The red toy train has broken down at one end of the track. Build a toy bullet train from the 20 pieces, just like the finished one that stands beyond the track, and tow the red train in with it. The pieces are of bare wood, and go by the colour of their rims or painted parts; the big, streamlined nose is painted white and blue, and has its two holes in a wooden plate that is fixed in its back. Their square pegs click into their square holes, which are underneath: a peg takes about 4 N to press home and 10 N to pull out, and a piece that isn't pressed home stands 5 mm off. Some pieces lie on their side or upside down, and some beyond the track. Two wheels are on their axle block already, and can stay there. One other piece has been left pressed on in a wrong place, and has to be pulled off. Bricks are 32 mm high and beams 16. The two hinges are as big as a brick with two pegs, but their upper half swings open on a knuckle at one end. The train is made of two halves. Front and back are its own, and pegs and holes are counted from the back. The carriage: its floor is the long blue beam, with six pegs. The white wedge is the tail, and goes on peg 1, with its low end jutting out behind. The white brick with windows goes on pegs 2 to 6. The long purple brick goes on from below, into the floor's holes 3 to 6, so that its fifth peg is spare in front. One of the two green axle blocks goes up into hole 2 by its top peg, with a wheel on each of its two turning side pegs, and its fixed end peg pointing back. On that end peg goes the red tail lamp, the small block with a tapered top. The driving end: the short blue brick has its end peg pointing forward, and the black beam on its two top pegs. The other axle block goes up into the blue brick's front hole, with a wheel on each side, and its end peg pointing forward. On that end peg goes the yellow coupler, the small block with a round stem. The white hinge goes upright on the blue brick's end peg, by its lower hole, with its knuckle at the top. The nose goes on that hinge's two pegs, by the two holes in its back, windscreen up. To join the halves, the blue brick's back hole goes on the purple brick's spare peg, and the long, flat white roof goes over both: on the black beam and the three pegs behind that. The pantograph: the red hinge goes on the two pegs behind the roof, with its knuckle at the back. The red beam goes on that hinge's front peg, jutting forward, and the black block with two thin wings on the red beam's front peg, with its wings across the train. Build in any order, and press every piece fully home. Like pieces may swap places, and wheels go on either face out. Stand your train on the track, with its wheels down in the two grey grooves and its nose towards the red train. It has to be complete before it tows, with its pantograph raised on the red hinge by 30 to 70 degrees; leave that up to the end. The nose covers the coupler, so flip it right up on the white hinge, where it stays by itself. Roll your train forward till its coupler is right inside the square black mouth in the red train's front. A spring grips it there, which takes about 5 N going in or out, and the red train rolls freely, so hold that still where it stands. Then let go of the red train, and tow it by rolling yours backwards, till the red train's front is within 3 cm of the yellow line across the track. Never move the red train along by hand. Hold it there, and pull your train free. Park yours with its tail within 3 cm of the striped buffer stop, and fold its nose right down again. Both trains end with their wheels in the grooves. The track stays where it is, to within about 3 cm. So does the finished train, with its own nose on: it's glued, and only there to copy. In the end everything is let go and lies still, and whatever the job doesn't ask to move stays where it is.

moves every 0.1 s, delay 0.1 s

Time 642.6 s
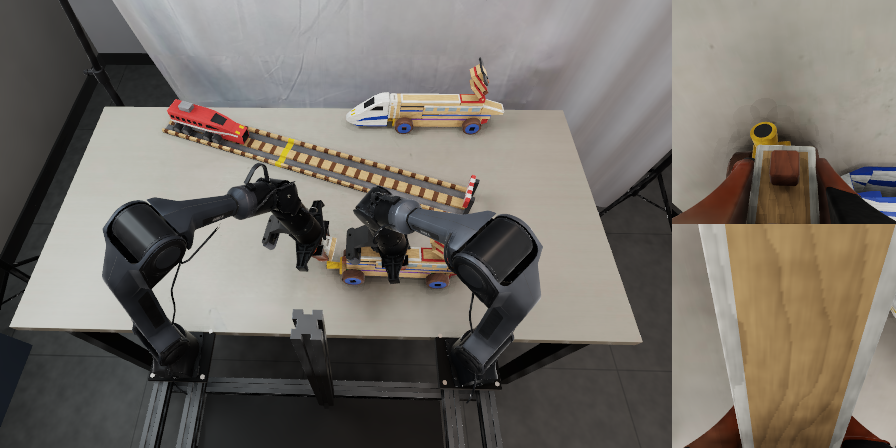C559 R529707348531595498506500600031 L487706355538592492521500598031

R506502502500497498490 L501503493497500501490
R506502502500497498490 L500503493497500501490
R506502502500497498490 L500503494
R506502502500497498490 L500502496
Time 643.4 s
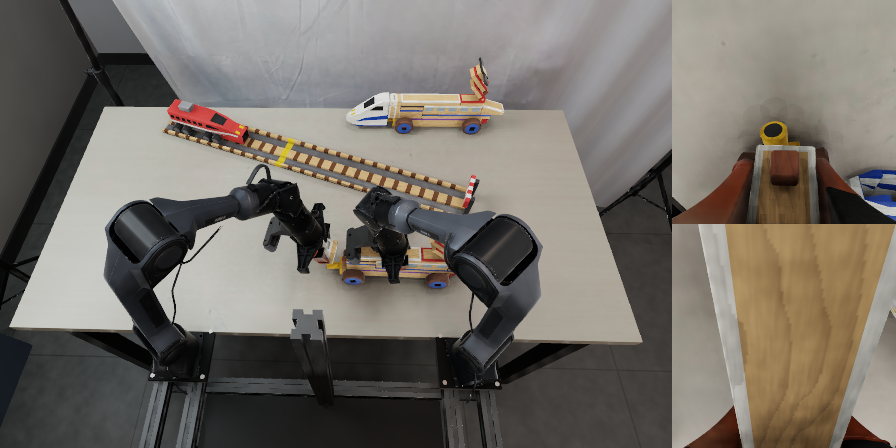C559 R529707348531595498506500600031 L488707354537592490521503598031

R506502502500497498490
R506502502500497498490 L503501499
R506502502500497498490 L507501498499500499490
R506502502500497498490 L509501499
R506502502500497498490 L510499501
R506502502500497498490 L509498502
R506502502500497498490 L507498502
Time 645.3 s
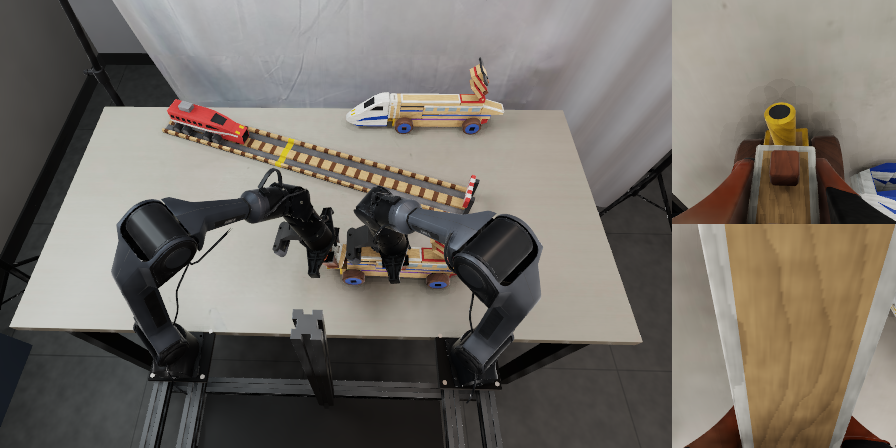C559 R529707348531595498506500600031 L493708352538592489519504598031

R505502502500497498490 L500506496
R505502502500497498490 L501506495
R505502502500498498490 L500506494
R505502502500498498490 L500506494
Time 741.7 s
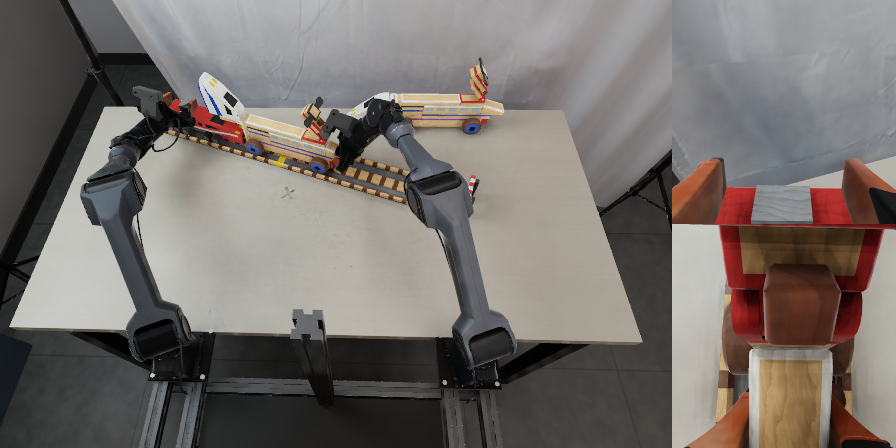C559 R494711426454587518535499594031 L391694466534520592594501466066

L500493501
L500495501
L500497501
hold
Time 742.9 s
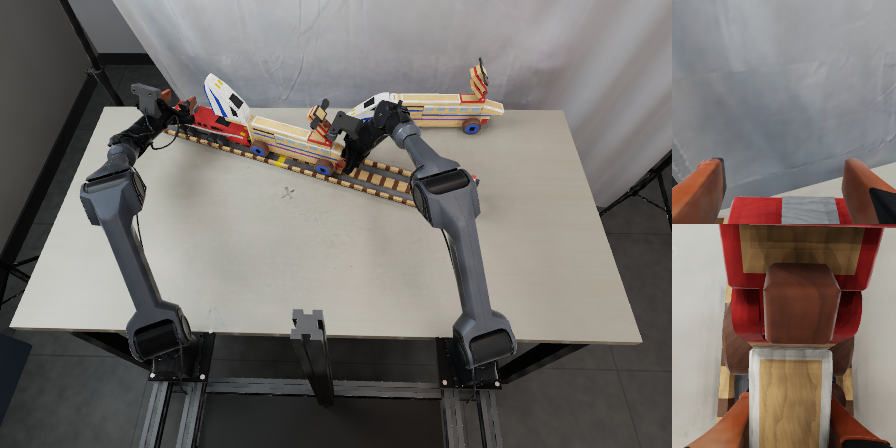C559 R499711424454587519536499593031 L391692467534519592594501465066

R530501490
R529501491
R529501491
R529501490500500499490
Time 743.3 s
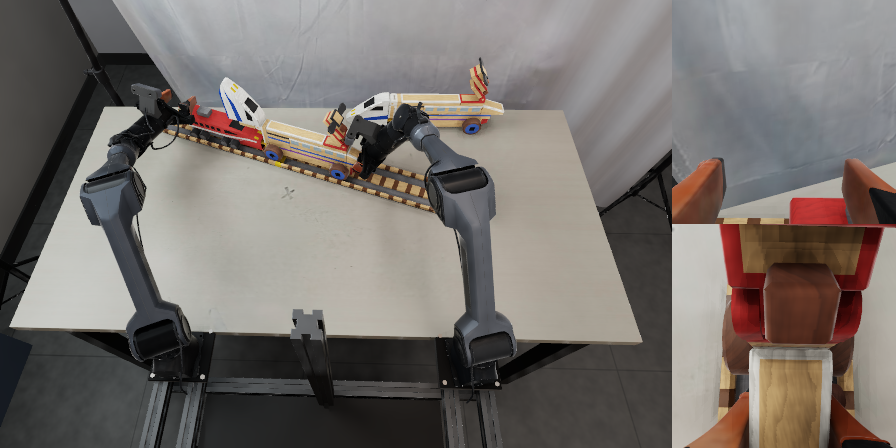C559 R509711420454587518536500593031 L391692467534519592594501465066

R527501491
R523501493
R520501494
R518500495
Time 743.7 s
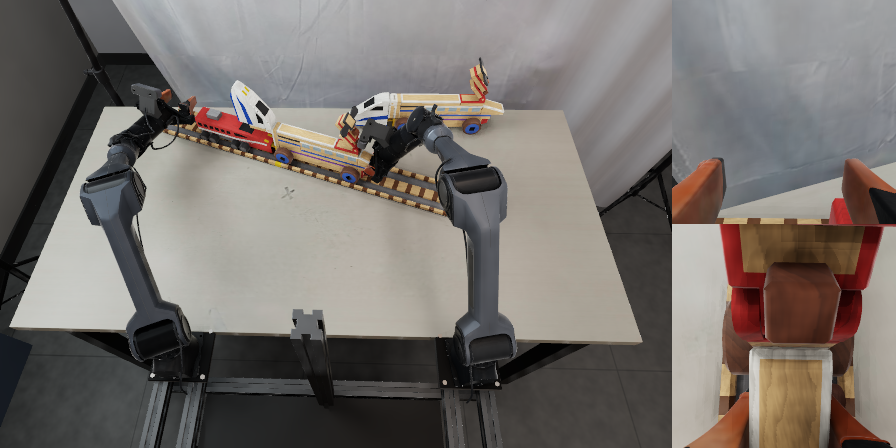C559 R515711418453587518536500593031 L391692467534519592594501465066

R516500495
R512500497
R512500497
R512500497
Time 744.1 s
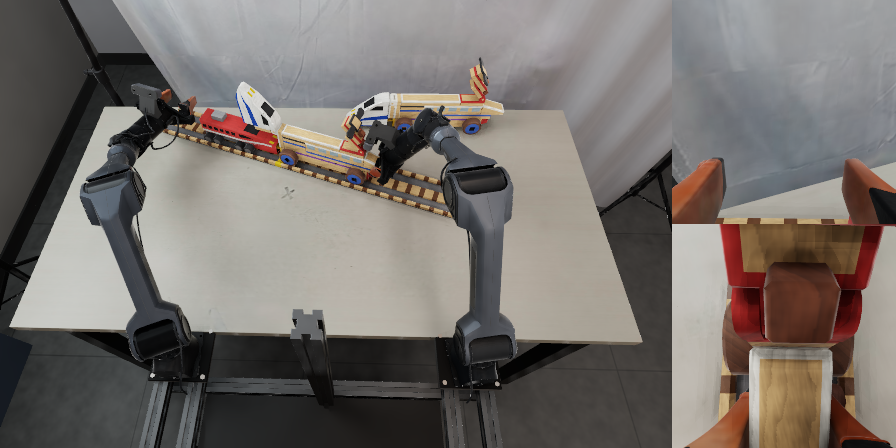C559 R518711416453587518536500593031 L391692467534519592594501465066

R514500496
R513500496
R511500497
R508500498
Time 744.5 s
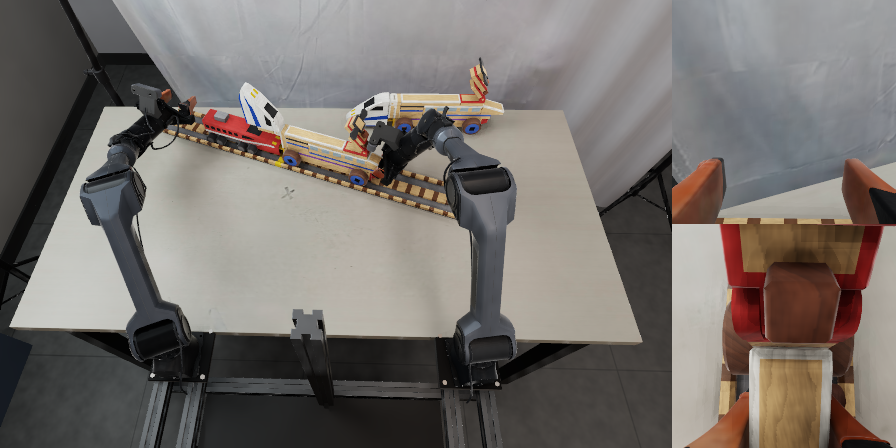C559 R521711416453587518536500593031 L391692467534519592594501465066

R506500499
R506500499
R506500499
R505500499
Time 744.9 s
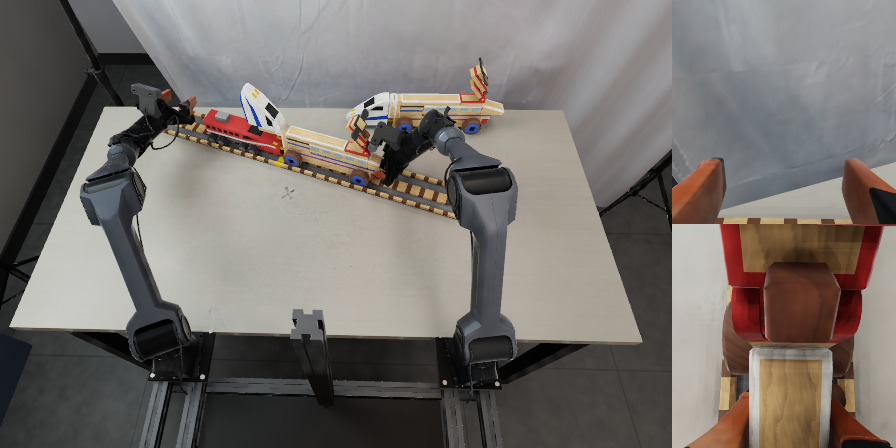C559 R521711415453587518536500593031 L391692467534519592594501465066

R504500499
R503500500
hold
hold
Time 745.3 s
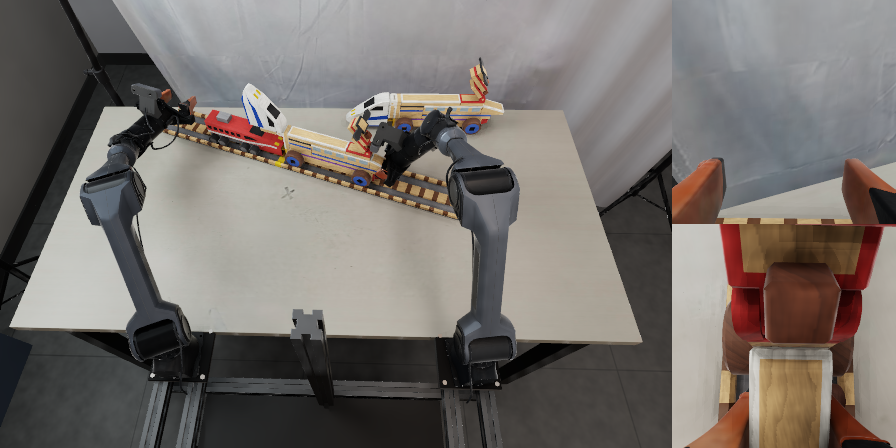C559 R522711415454587518536500593031 L391692467534519592594501465066

hold
L512494493500501500487
L523487487501501500487
L524485486502501500493
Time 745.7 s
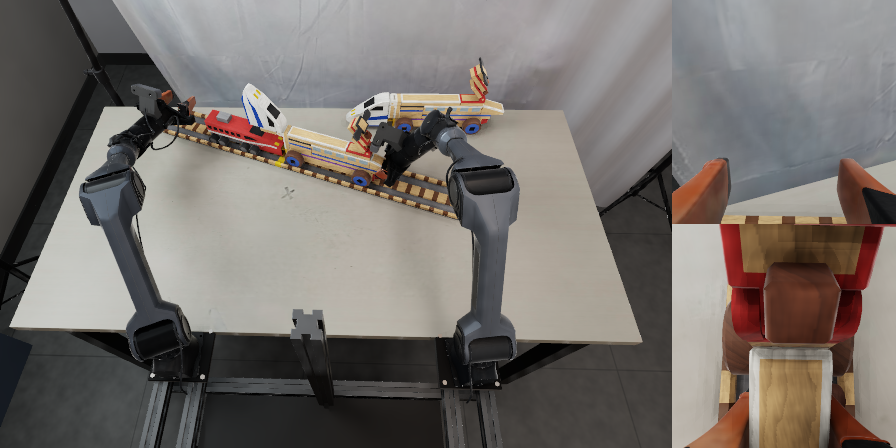C559 R522711415454587518536500593031 L392692465534520592594501466058

L531488483502502501500
L536495478500502501500
L536500477
L533506476498500501500
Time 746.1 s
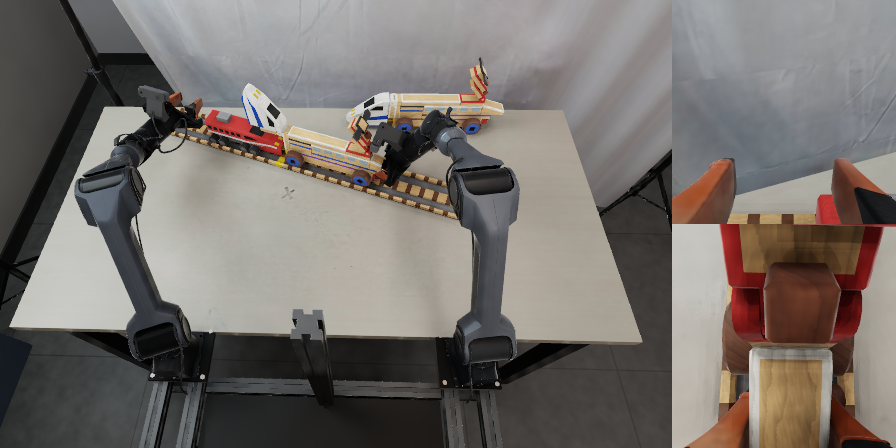C559 R522711415454587518536500593031 L400689459535520592593502464054

L528509477497500501500
L523511478497500501500
L519510481
L514506487499500500500
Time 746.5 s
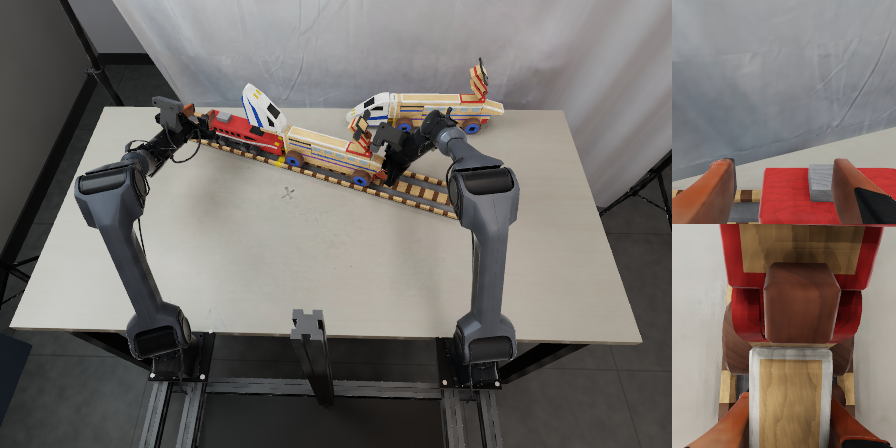C559 R522711415454587518536500593031 L408692451535524591593501464054

L512506492499500500500
L511507496498500500500
L512508497
L511508497
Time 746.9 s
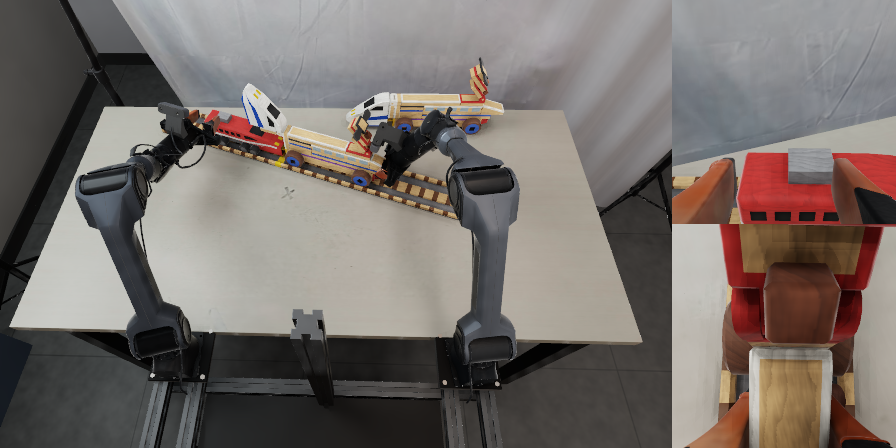C559 R522711415454587518536500593031 L411693448535525590593500464054

L510509497498499501500
L509510497
L508511497497499501500
L507510498497500501500
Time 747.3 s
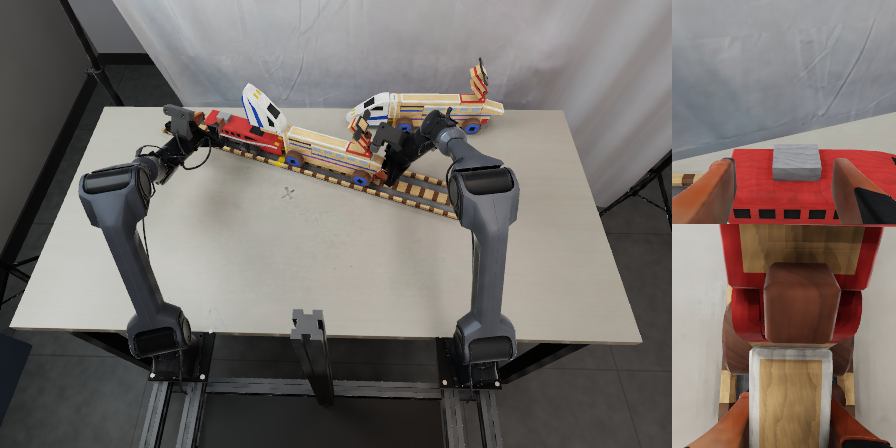C559 R522711415454587518536500593031 L414695448535525590593500464054

L504509498
L503507498
L503507498
L503507498
L503507498
L502506498
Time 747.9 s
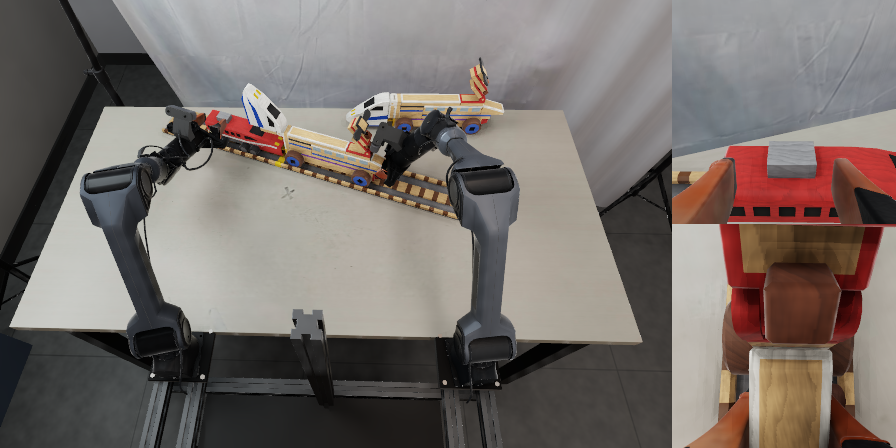C559 R522711415454587518536500593031 L415696448535526590593500464054

L502504499
L501502500
hold
hold
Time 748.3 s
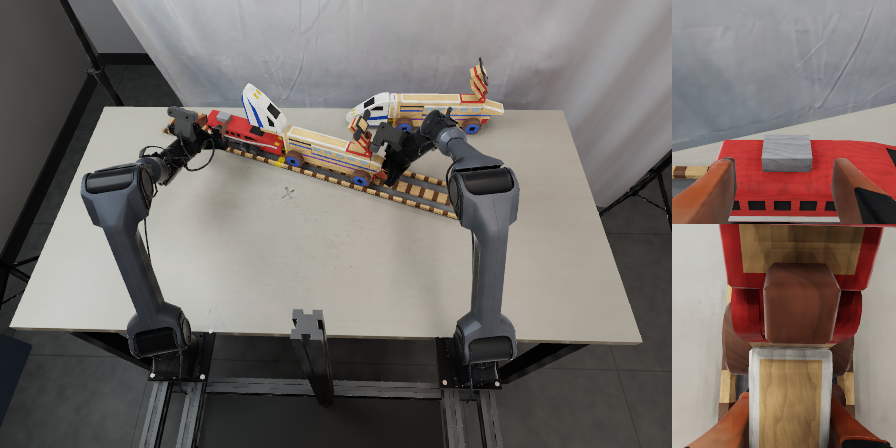C559 R522711415454587518536500593031 L415697447535528590593501464054

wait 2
L502503507
L504504514
L506504517
L506502517
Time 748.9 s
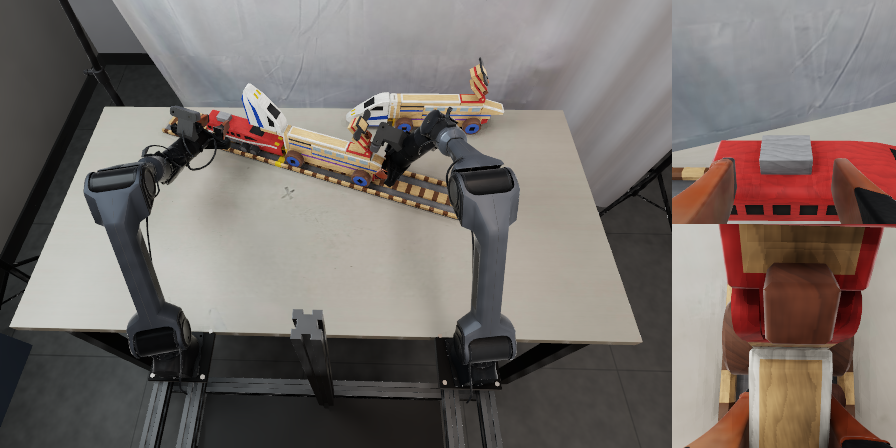C559 R522711415454587518536500593031 L416698449534528589593501464054

L504500514
L502500511
L502500510
L502500510
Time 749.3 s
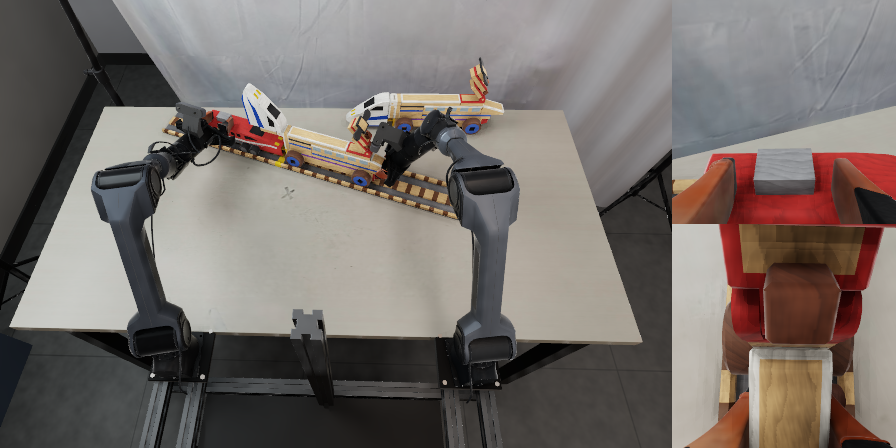C559 R522711415454587518536500593031 L418699453534528589593502464054

L503500510
L502499509
L501498507
L500498505
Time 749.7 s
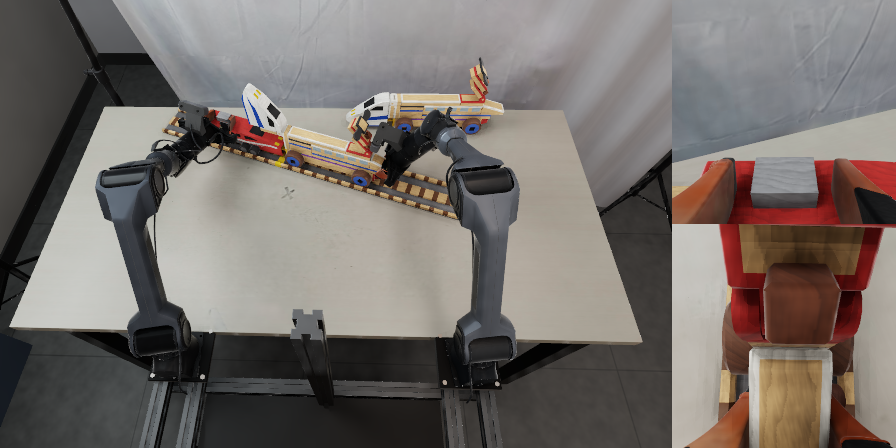C559 R522711415454587518536500593031 L419700455534529589593502464054

L500498504
L501498503
L501498503
L501498502
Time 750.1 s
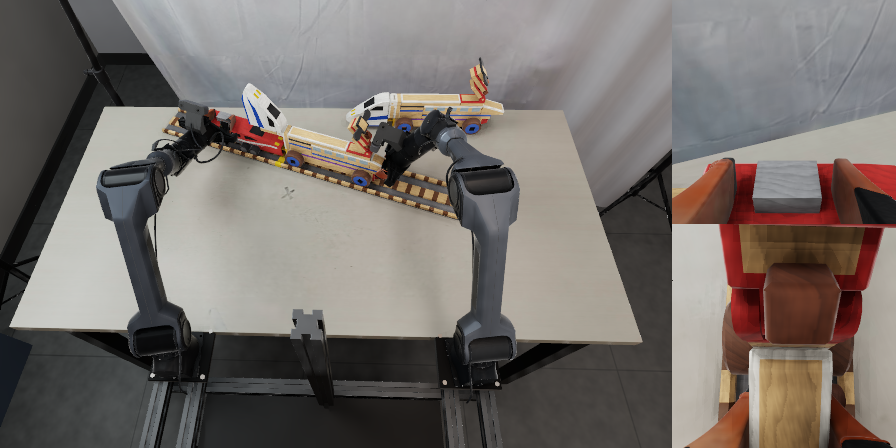C559 R522711415454587518536500593031 L419700456534528590593502464054

L500498502
hold
hold
L500500500500500500466
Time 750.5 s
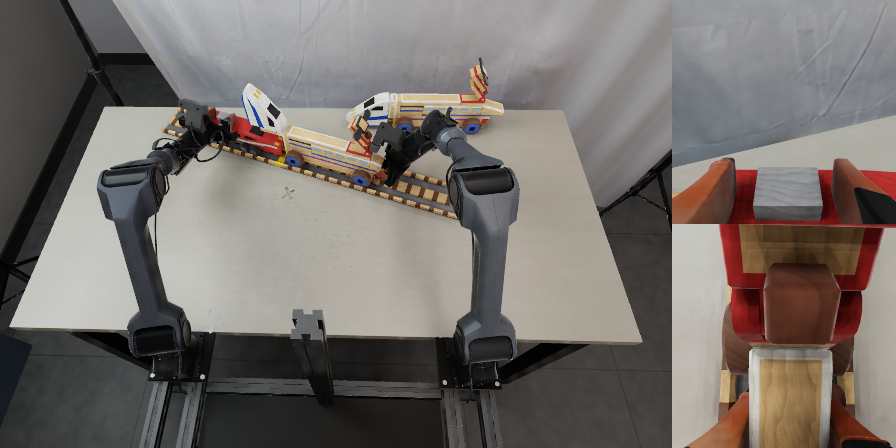C559 R522711415454587518536500593031 L419699457534528590593501464054

L500501500500500500466
L500501500500500500480
L499501500500499500487
L499501500500499500487
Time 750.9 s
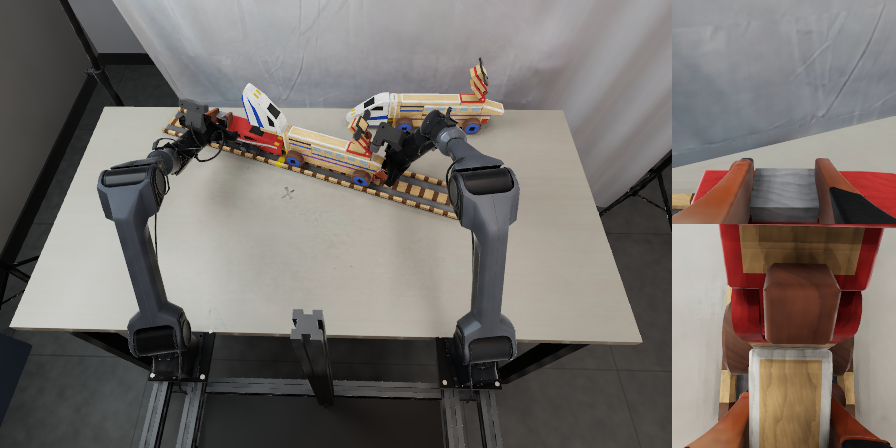C559 R522711415454587518536500593031 L419699457534528590593501464034

L499501500500500500487
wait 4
R505501499 L494501501500498500490
R509503498 L489502502
R516504496499500499490 L484502502499497500490
R522505495 L482502503499496499490
R528505493499500498490 L484502502499496500490
R531505492 L486502502499497500490
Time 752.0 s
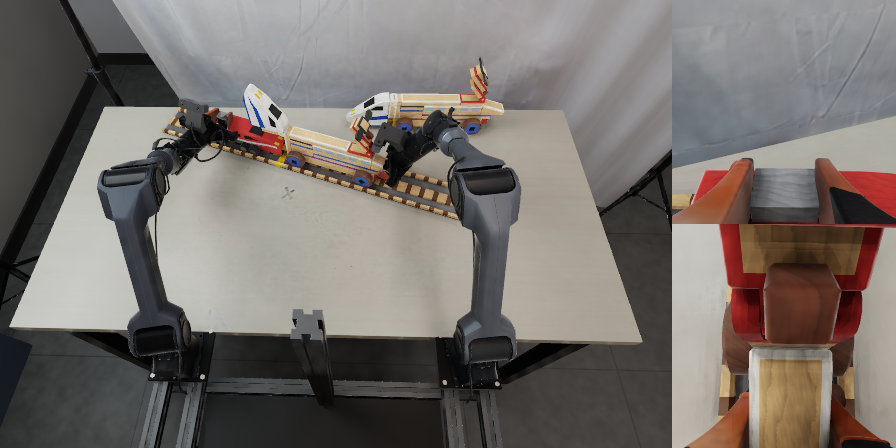C559 R524711414454587518536500593031 L419699457534528590593501464034

R531504491 L490502501
R525504491 L497502500499499500490
R520504493 L502502499
R515503494 L502502499
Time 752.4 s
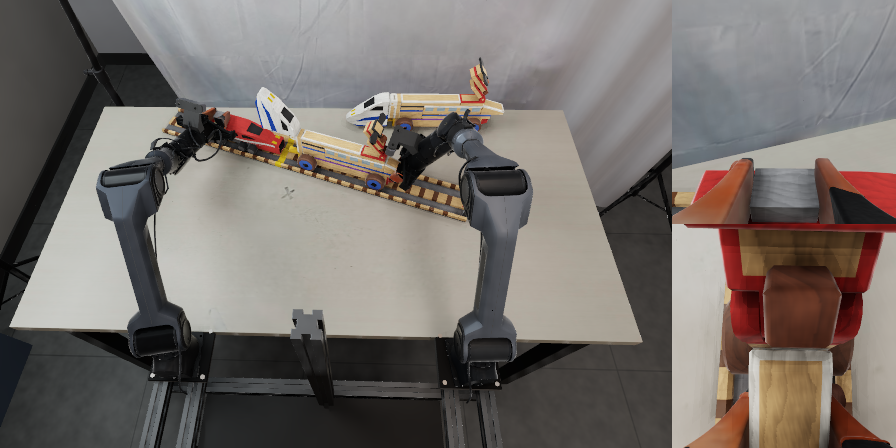C559 R532711412454587517535500594031 L417699457533527590594501465034

R513503494 L504501498500501500490
R512502494500500501490 L507501498
R509502495 L506501498
R509501495 L506501498
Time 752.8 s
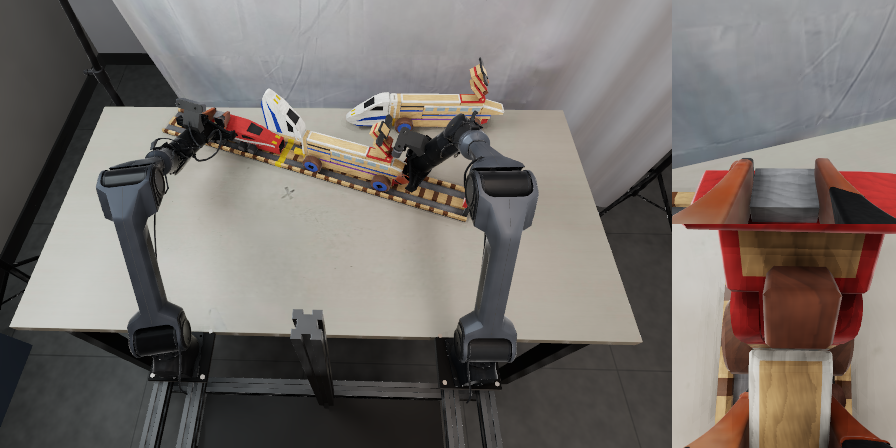C559 R535711411455587517535500594031 L417699457533527590594500466034

R508501495 L506501498
R508501495 L506501498
R506501496 L506501498
R504501497 L506501498
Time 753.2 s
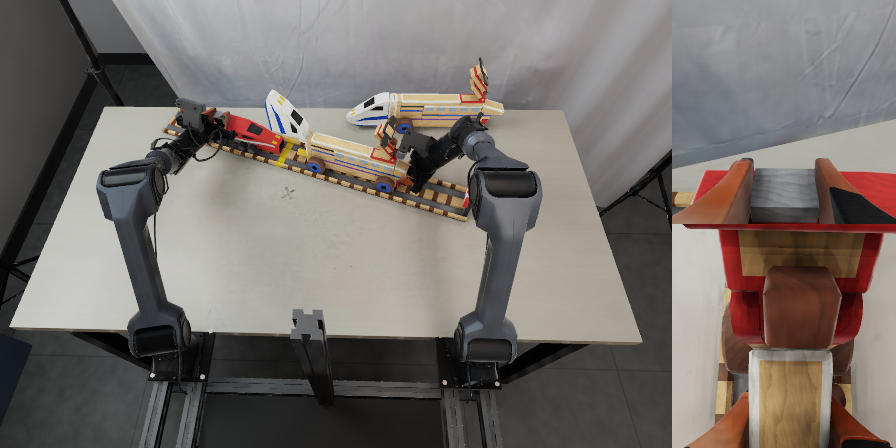C559 R537711410454587517535500594031 L417699457533527590594500466034

R502501497 L506501498
R502501498 L505501498
R501501498 L505501499
R501500498 L502501499
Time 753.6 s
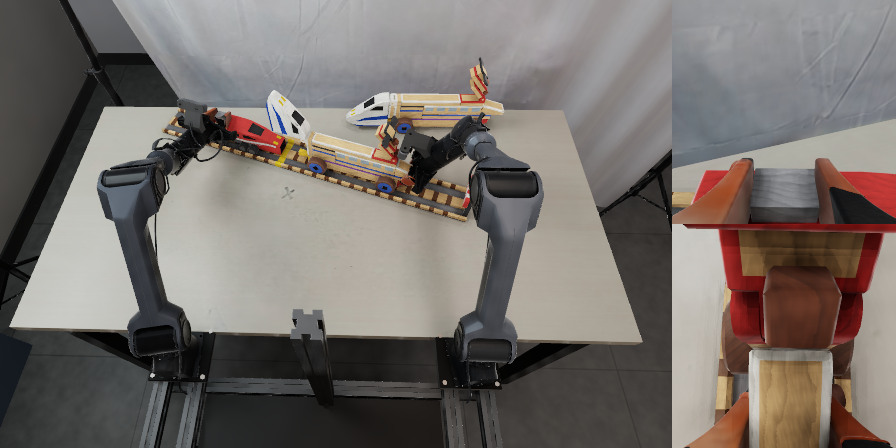C559 R538711410455587517535499594031 L418699457533527590594500465034

hold
hold
hold
hold
